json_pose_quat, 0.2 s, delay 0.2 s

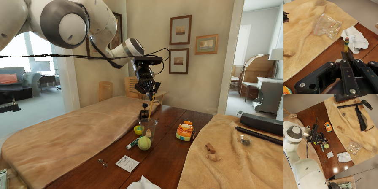R 608 -37 258, -35 -74 -57, -91 42 2, 6. Camera 186 -444 440, 64 72 -27, 75 -66 0
{"arm": {"position": [0.608, -0.037, 0.258], "rotation": [0.392, 0.482, -0.745, 0.243], "gripper": 0.006}}

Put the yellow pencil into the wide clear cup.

{"arm": {"position": [0.630, -0.026, 0.256], "rotation": [0.420, 0.479, -0.719, 0.277], "gripper": 0.000}}
